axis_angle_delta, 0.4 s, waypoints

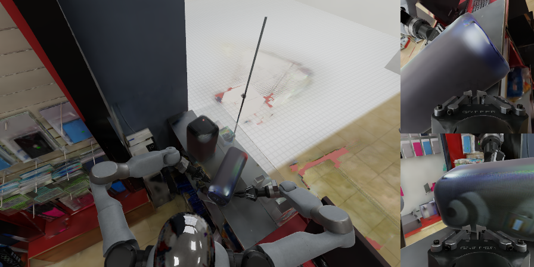R 381 -242 50, 0 95 -31, 99 -4 -12, 11. L 451 -83 66, -18 -77 -61, -58 58 -57, 11. Camera -64 -28 1143, 64 1 -77, 4 -100 2

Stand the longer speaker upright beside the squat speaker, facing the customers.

right position: 0.7 1.0 0.7; rotation: 0.64 -0.48 -0.60 1.0; gripper: 1.2
left position: -1.0 -1.3 0.2; rotation: -0.51 0.39 -0.76 1.4; gripper: 1.2
